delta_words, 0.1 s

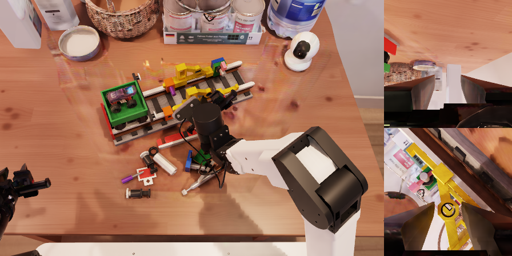R 68 713 454, 1 35 94, -66 71 -26, 34. L -349 633 210, -18 58 79, -97 0 -23, 35. Camera 784, 3 90 44, 100 -3 0

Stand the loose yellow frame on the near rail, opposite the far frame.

R left 1 up 2 near 6 tipaway 0 close 1 L right 0 tipaway 0 close 1
